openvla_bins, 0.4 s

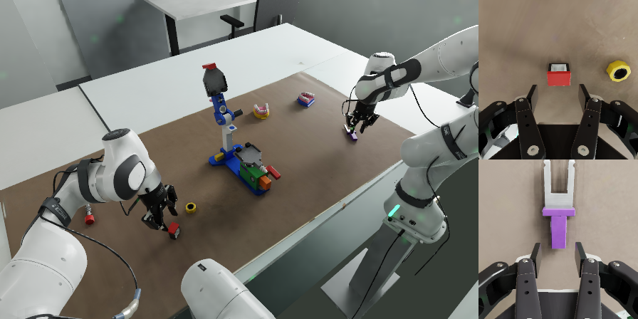R 517 -126 1290, 0 72 69, 100 -5 5, 42. L -219 194 926, 23 75 62, 35 -66 67, 58. Camera 868, 0 -71 -70

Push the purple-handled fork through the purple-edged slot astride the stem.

128 135 135 128 128 128 122 128 128 128 128 128 128 170
